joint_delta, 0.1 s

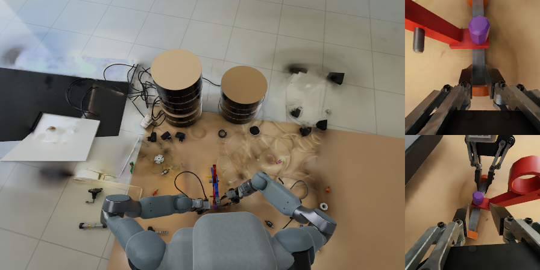R joints -48 50 -24 78 -1 12 -61, 237 -67 83, -27 68 -68, 95 32 -5, 34. L joints 24 -52 78 -87 -27 16 9, 223 13 17, 0 -51 -86, -100 0 0, 18. Camera 66 52 1517, 40 -2 -92, -5 -100 0

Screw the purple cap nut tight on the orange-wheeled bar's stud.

R502511494489491505500499 L500500500500500500500482
